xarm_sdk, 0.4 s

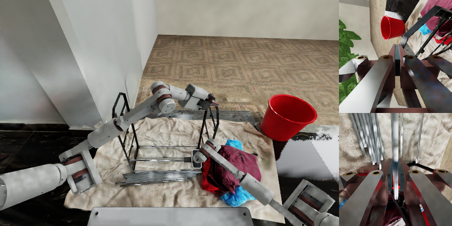R 578 -130 166, 43 -3 -90, 90 -1 43, 9. L 637 -194 560, 40 -73 -55, -26 49 -83, 0. Base. Camera 113 1 1029, 71 0 -71, 0 -100 0
right.set_servo_cartesian([577.6, -129.8, 166.4, 154.8, 1.2, 88.9])
right.set_gripper_position(95)
left.set_servo_cartesian([637.1, -194.4, 559.7, -123.5, 0.5, -151.8])
left.set_gripper_position(0)
base.move(0.0, 0.0, 0.0)

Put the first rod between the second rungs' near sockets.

right.set_servo_cartesian([579.2, -129.7, 163.8, 154.9, 1.3, 88.8])
right.set_gripper_position(65)
left.set_servo_cartesian([636.9, -193.4, 555.0, -124.0, 1.0, -152.1])
